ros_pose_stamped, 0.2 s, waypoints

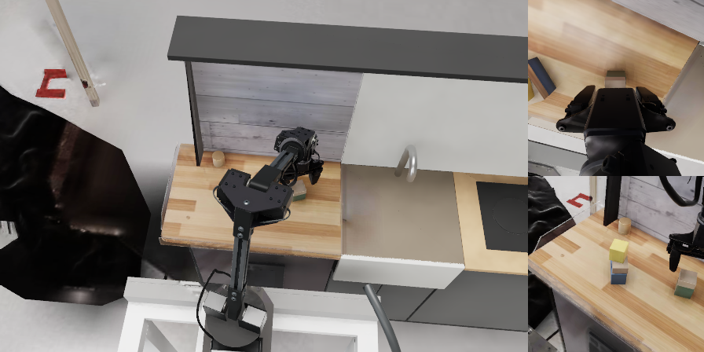R 310 -109 67, -1 0 -100, 32 -95 0, 50. Camera -239 -61 995, 51 3 -86, 6 -100 0
pose: {position: {x: 0.3097, y: -0.1091, z: 0.0668}, orientation: {x: 0.987, y: 0.162, z: -0.005, w: 0.001}}
gripper: {position: 0.0499}

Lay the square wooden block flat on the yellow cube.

pose: {position: {x: 0.3112, y: -0.1088, z: 0.0592}, orientation: {x: 0.986, y: 0.167, z: -0.004, w: -0.003}}
gripper: {position: 0.0505}
